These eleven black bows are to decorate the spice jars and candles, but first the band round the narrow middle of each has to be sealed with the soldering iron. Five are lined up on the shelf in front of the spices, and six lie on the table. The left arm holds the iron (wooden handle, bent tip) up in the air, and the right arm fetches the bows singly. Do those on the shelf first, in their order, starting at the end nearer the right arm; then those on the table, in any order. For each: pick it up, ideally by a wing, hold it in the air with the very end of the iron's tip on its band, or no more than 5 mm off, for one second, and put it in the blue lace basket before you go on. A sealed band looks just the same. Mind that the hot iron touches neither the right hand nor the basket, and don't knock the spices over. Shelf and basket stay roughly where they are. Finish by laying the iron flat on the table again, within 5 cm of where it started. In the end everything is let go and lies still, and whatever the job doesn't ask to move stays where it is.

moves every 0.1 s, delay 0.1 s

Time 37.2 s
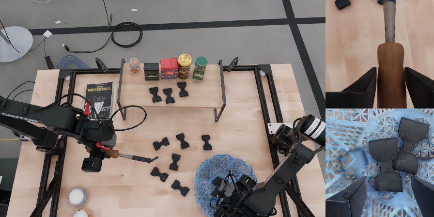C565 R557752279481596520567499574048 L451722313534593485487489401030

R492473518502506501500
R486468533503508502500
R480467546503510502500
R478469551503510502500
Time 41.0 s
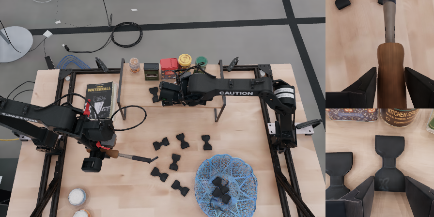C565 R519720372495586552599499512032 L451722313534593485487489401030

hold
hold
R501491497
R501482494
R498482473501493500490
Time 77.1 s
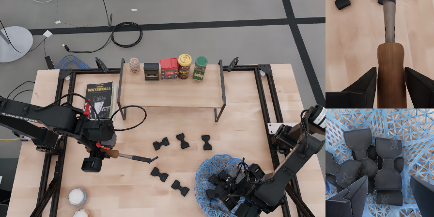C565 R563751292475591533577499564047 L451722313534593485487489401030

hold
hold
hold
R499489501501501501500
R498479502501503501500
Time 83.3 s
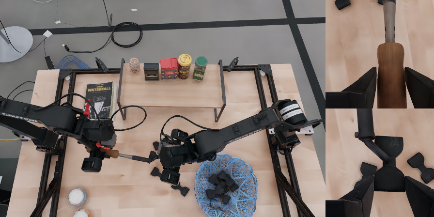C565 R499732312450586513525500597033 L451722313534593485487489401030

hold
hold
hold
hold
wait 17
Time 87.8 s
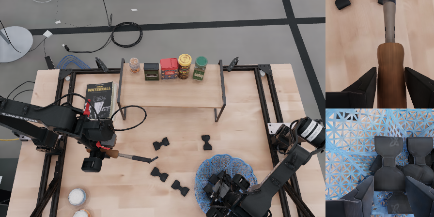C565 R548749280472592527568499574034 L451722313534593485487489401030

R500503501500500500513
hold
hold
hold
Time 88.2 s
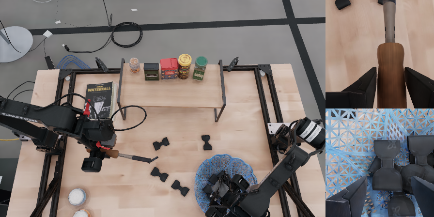C565 R548750280472592527568499573048 L451722313534593485487489401030

hold
R500491502
R501482504
R499473523498507499500
R499469541496513497500
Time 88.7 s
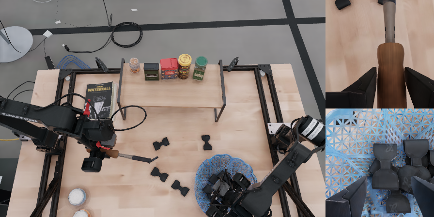C565 R548746281472592527568500573048 L451722313534593485487489401030

R497472556494519496500
R497477562493521496500
R496491565492523496500
R495501565492524496500
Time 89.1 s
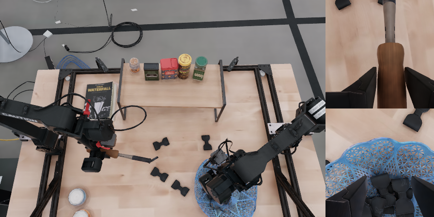C565 R547735304484595525586501551048 L451722313534593485487489401030

R495519555492524496500
R495531545492523496500
R497531528492521496500
R499523518493520497500
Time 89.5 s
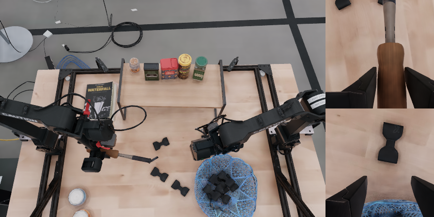C565 R545742324496598518598500521048 L451722313534593485487489401030

R499512507496511498500
R500505502499503499500
hold
hold
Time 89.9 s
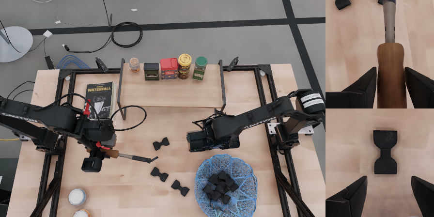C565 R545746327501599513600498507048 L451722313534593485487489401030

hold
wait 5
R499508502
R499517503
R500523504
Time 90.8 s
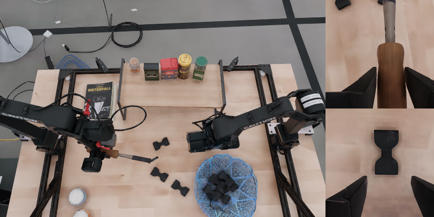C565 R544748328501599513600498507048 L451722313534593485487489401030

R500525502500499500500
R500520501
R499513500
R500506500500500500473
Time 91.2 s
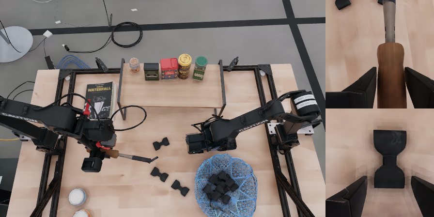C565 R544757328500599513600499508048 L451722313534593485487489401030

R501502500500500499473
R501501500500500499483
R500500500500500500489
R500500500500500500489
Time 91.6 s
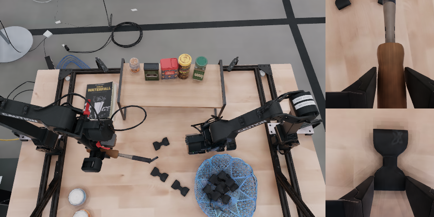C565 R544757328501599513600498508033 L451722313534593485487489401030

R500500500500500500489
hold
R500491500500497500490
R500482499500494500490
R500469494501484501490
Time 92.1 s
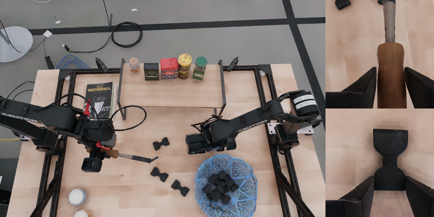C565 R544757328500599513600499509033 L451722313534593485487489401030

R501462489501477501490
R484469483502471502490
R467479479502469502490
R449487480502467502490
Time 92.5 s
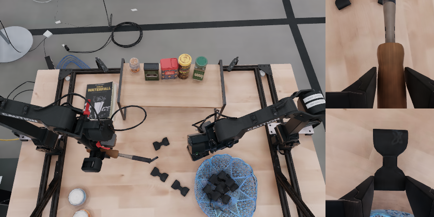C565 R540743323494599513591500542033 L451722313534593485487489401030

R440489483502466501490
R439489486502467502490
R443488488502467502490
R452488490503469502490
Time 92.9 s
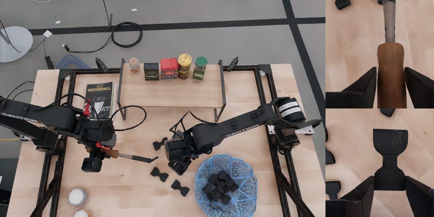C565 R517739317486599510562501579033 L451722313534593485487489401030

R459489491503470501490
R469488492502478501490
R476487492501484500490
R485488494500493500490
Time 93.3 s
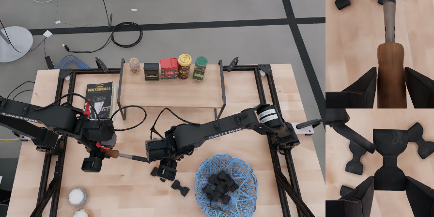C565 R503736314482598506531500595033 L451722313534593485487489401030

R491490494
R497495497
R499498499
hold
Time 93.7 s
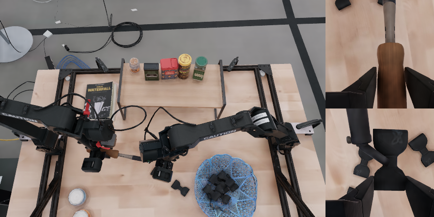C565 R499732312482598505526500597033 L451722313534593485487489401030

hold
hold
hold
hold
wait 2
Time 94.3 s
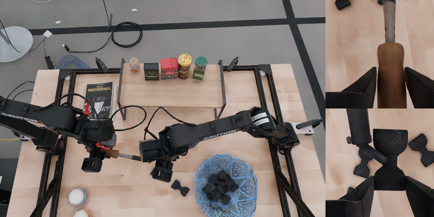C565 R499732312482598505526500597033 L451722313534593485487489401030

hold
hold
hold
hold
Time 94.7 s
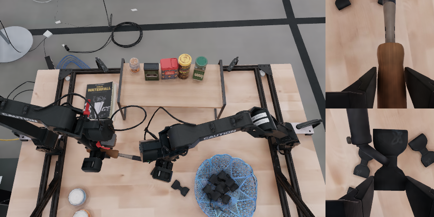C565 R499732312482598505526500597033 L451722313534593485487489401030

hold
hold
hold
R506506503500499499490
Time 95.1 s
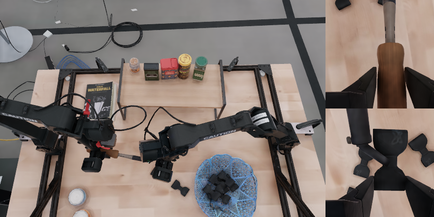C565 R499732312482598505526500597033 L451722313534593485487489401030

R511511505
R521511492499498498490
R529509478499497496490
R541502463499496495490
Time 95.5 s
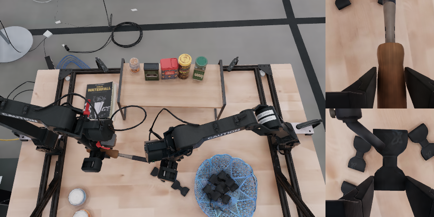C565 R505735311484599505523499597033 L451722313534593485487489401030

R549498458499497495490
R555496459499497496490
R558497464499497495490
R560499470499496495490
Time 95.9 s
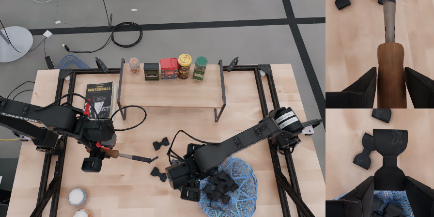C565 R522734297489599503519499598033 L451722313534593485487489401030

R562501473499496495490
R564506477499497495490
R565509480499497495490
R561517486499497495490
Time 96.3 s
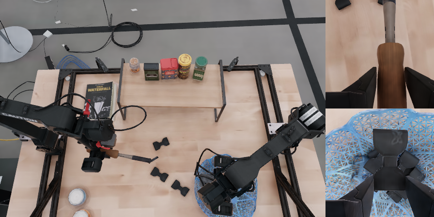C565 R550735285496600502514499599033 L451722313534593485487489401030

R556523489499497496490
R539529493499498497490
R525532496
R510526499
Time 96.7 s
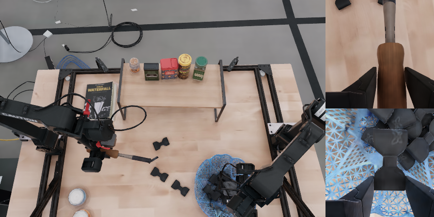C565 R568743281501600501510499599033 L451722313534593485487489401030

R504519499
R500510500500500500516
R500505500500500500516
R500501500500500500513
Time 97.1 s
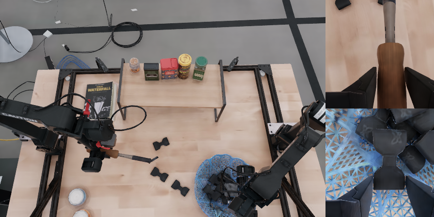C565 R571751281501600501510499599040 L451722313534593485487489401030

hold
hold
hold
R497491501501501502500
R494481502501502503500
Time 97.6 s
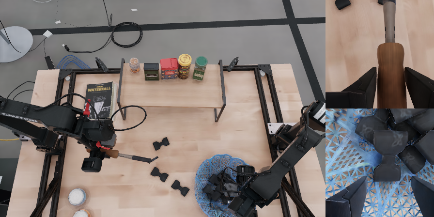C565 R571750281501600501510499599048 L451722313534593485487489401030

R473471505502505508500
R454467509504508512500
R438469512505509516500
R434475514506510517500
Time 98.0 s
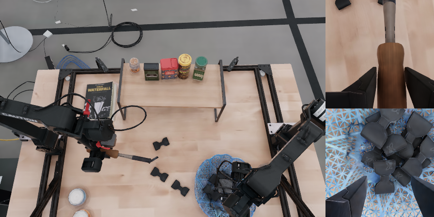C565 R561741282492600504517498599048 L451722313534593485487489401030

R431484515506510518500
R429490516506511518500
R430503518506511518500
R431513520505510518500
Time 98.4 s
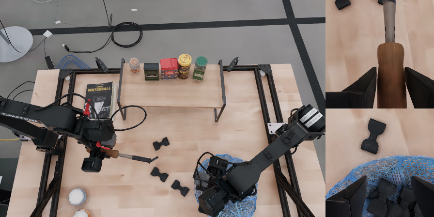C565 R530735289467593516533495594048 L451722313534593485487489401030

R439524520505510517500
R447528519505510516500
R463524514505509515500
R475518510504508514500
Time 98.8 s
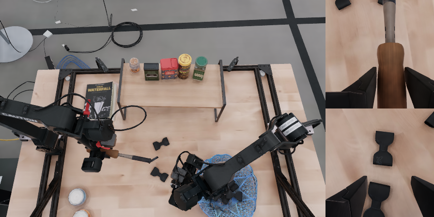C565 R507745296449582528545498589048 L451722313534593485487489401030

R489509505503504508500
R497503502
hold
hold
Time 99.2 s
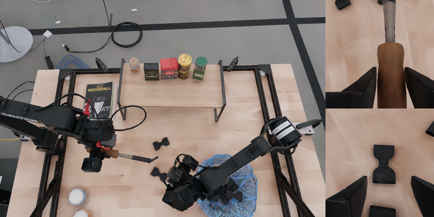C565 R503748298443575533550499587048 L451722313534593485487489401030

hold
R494506501500501500500
R488511501
R489517502
R493520502500501500500
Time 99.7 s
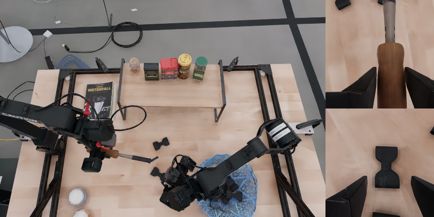C565 R500751298443575534551499586048 L451722313534593485487489401030

R498518501
R499513501
R500506500500501500473
R500502500500501500473
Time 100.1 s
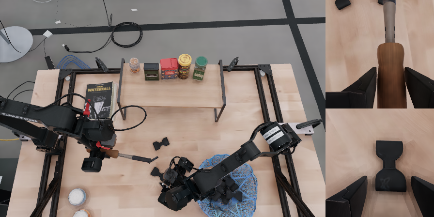C565 R499757299444575534551499586043 L451722313534593485487489401030

R500500500500500500483
R500500500500500500490
R500500501500500500490
R500500500499500500490
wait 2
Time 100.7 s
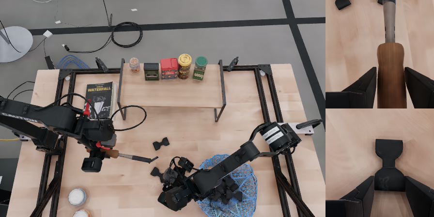C565 R499757299444575534552500586032 L451722313534593485487489401030

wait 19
R501491501501498500490
R501481501501497500490
R505470514501493500490
R509463527500489500490
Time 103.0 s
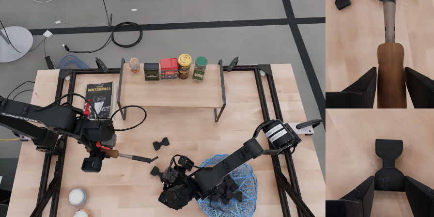C565 R499754299443575533550499587032 L451722313534593485487489401030

R509465534501487500490
R507469533501487500490
R500473520501487499490
R494475508500488500490
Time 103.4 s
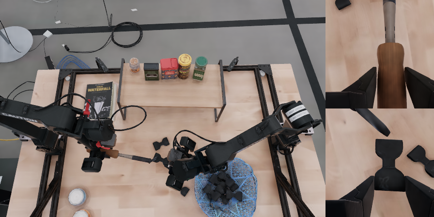C565 R502739311438575522533500594032 L451722313534593485487489401030

R492482498500493500490
R493488496
R496494496
hold
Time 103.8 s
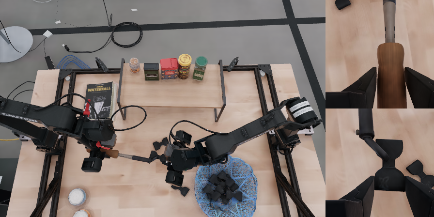C565 R499732312437576516525500597032 L451722313534593485487489401030

hold
hold
hold
hold
hold
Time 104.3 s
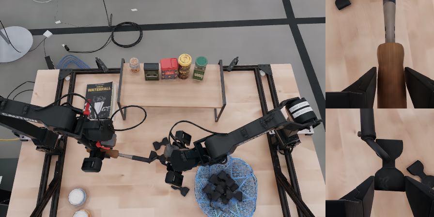C565 R499732311437576516525500597032 L451722313534593485487489401030

hold
hold
hold
hold
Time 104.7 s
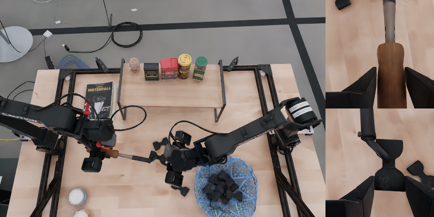C565 R499732311437576516525500597032 L451722313534593485487489401030

hold
hold
hold
hold
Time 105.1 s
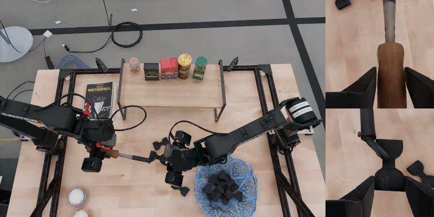C565 R499732311437576516525500597032 L451722313534593485487489401030

R506505504500496499490
R511510506500493497490
R526509501500487493490
R538504492499482490490
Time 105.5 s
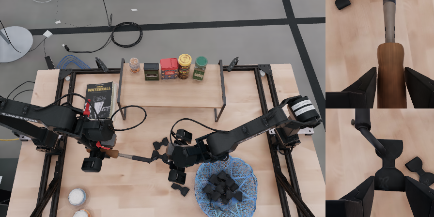C565 R503734313438578512519500598032 L451722313534593485487489401030

R550498482499484491490
R557495475499488493490
R560494472499495497490
R561497474
